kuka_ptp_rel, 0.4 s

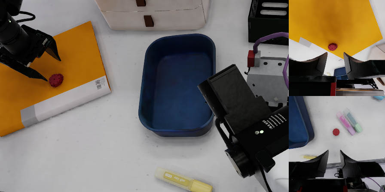R joints 34 65 42 -41 20 35, 222 -205 93, 54 -7 -84, -11 -99 1, 41. L joints 0 117 95 -62 -8 -67, 399 297 71, 10 13 -99, 92 -39 4, 58. Camera 4 -194 689, 43 31 -85, 14 -95 -27

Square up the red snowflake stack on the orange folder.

R: GRIP(39.9)
L: PTP_REL {A1 -0.14, A2 0.00, A3 0.05, A4 0.25, A5 -0.39, A6 0.13}
L: GRIP(57.5)
